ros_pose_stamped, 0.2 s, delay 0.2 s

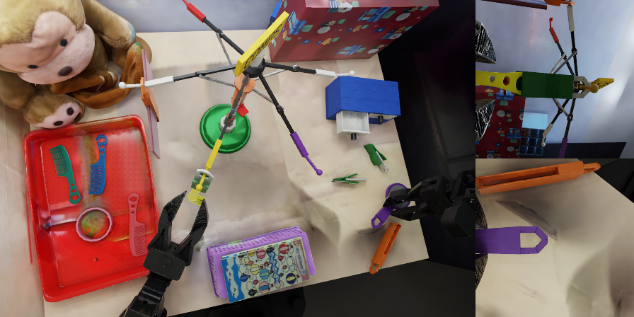R 238 -399 60, -18 25 -95, 83 56 0, 25. L 341 137 177, 81 -48 35, -52 -85 4, 36. Camera 325 142 731, 16 -19 -97, -15 -97 17
right_pose: {position: {x: 0.2383, y: -0.3992, z: 0.0602}, orientation: {x: -0.464, y: -0.872, z: -0.071, w: 0.138}}
right_gripper: {position: 0.0249}
left_pose: {position: {x: 0.3415, y: 0.1366, z: 0.1768}, orientation: {x: 0.555, y: -0.138, z: 0.786, w: 0.236}}
left_gripper: {position: 0.0355}

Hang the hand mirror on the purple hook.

right_pose: {position: {x: 0.2378, y: -0.4002, z: 0.0667}, orientation: {x: -0.462, y: -0.873, z: -0.069, w: 0.137}}
right_gripper: {position: 0.0000}
left_pose: {position: {x: 0.3416, y: 0.1367, z: 0.1770}, orientation: {x: 0.555, y: -0.137, z: 0.786, w: 0.236}}
left_gripper: {position: 0.0357}
